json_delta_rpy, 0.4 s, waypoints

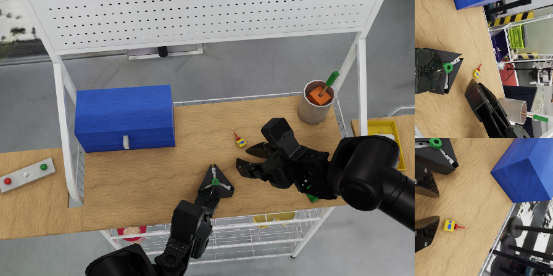R 547 -73 142, 52 46 -72, 63 -77 -4, 30. L 463 14 151, 77 -43 -47, -48 -88 1, 0. Camera 146 60 1100, 43 -5 -90, -11 -99 0

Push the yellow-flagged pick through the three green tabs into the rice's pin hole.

{"right": {"position": {"x": 15.0, "y": -7.2, "z": -0.3}, "rotation": {"roll": -2.8, "pitch": 1.4, "yaw": -11.4}, "grip": 0.34}, "left": {"position": {"x": -1.0, "y": 0.0, "z": -2.7}, "rotation": {"roll": 0.1, "pitch": 0.4, "yaw": -0.1}}}
